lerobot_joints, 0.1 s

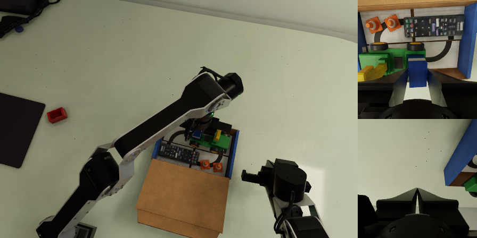R joints 19 75 31 -3 11 12, 323 -216 113, 69 3 -72, -6 100 -1, 0. L joints -38 141 137 -87 -1 -35, 368 2 124, 0 1 -100, 6 100 1, 27. Camera 155 0 771, 34 9 -94, 24 -97 -1
{"right_j1.pos": 19.2, "right_j2.pos": 75.5, "right_j3.pos": 31.0, "right_j4.pos": -2.8, "right_j5.pos": 11.2, "right_j6.pos": 11.8, "right_grip.pos": 0, "left_j1.pos": -38.1, "left_j2.pos": 141.0, "left_j3.pos": 137.0, "left_j4.pos": -86.6, "left_j5.pos": -0.6, "left_j6.pos": -35.1, "left_grip.pos": 31}

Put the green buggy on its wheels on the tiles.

{"right_j1.pos": 18.5, "right_j2.pos": 74.9, "right_j3.pos": 30.2, "right_j4.pos": -1.7, "right_j5.pos": 12.4, "right_j6.pos": 12.6, "right_grip.pos": 0, "left_j1.pos": -38.5, "left_j2.pos": 143.4, "left_j3.pos": 141.4, "left_j4.pos": -88.4, "left_j5.pos": -0.2, "left_j6.pos": -37.1, "left_grip.pos": 11}
